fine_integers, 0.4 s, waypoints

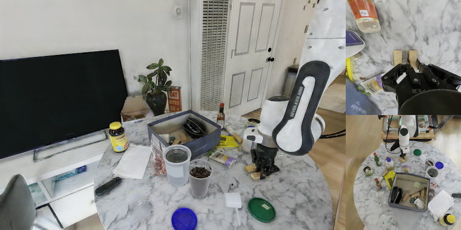R 384 -39 16, 0 0 -100, -86 50 1, 25. Camera 247 571 577, 66 -60 -45, -69 -72 -5
38406,-3948,1595,15654,-27211,-85,2512

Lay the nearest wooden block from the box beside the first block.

38369,-3981,1705,15637,-27218,-134,386
